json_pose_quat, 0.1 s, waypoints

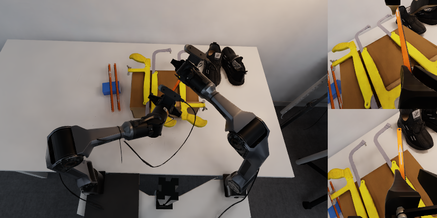R 427 -88 243, 66 -12 -74, -44 -86 -26, 35. L 307 -13 205, 81 -24 -54, -43 -86 -27, 12. Camera -105 16 886, 46 -1 -89, 2 -100 2
{"right": {"position": [0.427, -0.088, 0.243], "rotation": [0.040, -0.895, 0.263, -0.359], "gripper": 0.035}, "left": {"position": [0.307, -0.013, 0.205], "rotation": [0.010, -0.837, 0.264, -0.480], "gripper": 0.012}}

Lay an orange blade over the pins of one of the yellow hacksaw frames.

{"right": {"position": [0.426, -0.088, 0.243], "rotation": [0.044, -0.895, 0.261, -0.359], "gripper": 0.034}, "left": {"position": [0.309, -0.014, 0.209], "rotation": [0.010, -0.835, 0.261, -0.484], "gripper": 0.000}}
